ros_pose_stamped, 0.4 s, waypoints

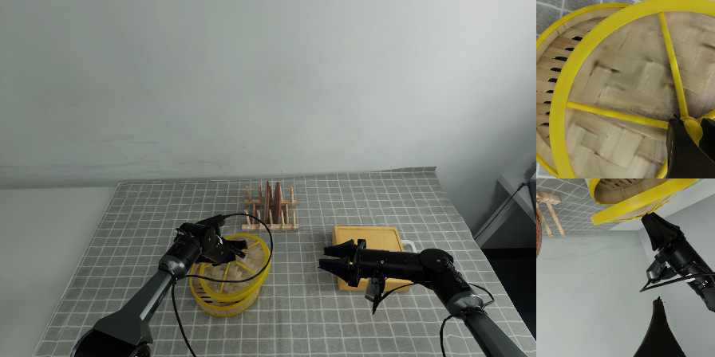R 295 -95 279, 31 90 -31, -85 41 33, 43. L 370 158 161, 29 -18 -94, 16 -96 24, 15. Camera -41 29 890, 70 1 -71, -1 -100 -3
right_pose: {position: {x: 0.2950, y: -0.0949, z: 0.2793}, orientation: {x: -0.346, y: 0.733, z: 0.417, w: 0.411}}
right_gripper: {position: 0.0431}
left_pose: {position: {x: 0.3698, y: 0.1575, z: 0.1607}, orientation: {x: 0.980, y: 0.095, z: 0.138, w: 0.107}}
left_gripper: {position: 0.0146}

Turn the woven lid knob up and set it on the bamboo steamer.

right_pose: {position: {x: 0.2951, y: -0.0948, z: 0.2796}, orientation: {x: -0.350, y: 0.732, z: 0.414, w: 0.412}}
right_gripper: {position: 0.0439}
left_pose: {position: {x: 0.3719, y: 0.1753, z: 0.1516}, orientation: {x: 0.983, y: 0.038, z: 0.174, w: 0.038}}
left_gripper: {position: 0.0000}
